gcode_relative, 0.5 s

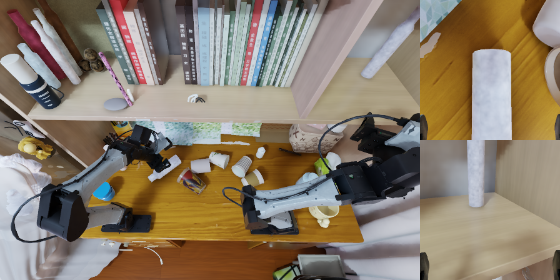R 162 -490 522, 91 -42 5, -42 -91 5, 92. L 261 178 123, 33 -36 -87, -74 -68 1, 93. Camera -150 -37 911, 54 0 -84, 1 -100 1

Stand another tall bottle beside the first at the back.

T1 G91 G1 X8.5 Y16.8 Z-94.4 A-0.8 B0.5 C4.5 S92.3
T2 G91 G1 X0.0 Y0.0 Z0.0 A0.0 B0.0 C0.0 S92.3
